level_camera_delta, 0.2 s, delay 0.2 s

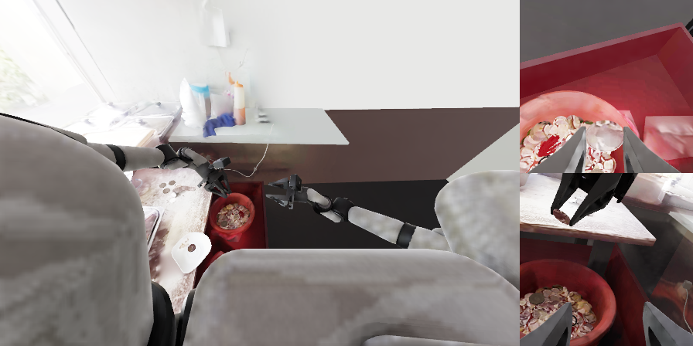R 41 460 360, -97 9 24, 21 -27 94, 45. L -121 457 341, 65 60 -47, -40 -25 -88, 23. Base. Camera 513, 0 71 70, 100 0 0

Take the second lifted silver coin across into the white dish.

R466497493524495519501 L498487500484472497495 B500500500
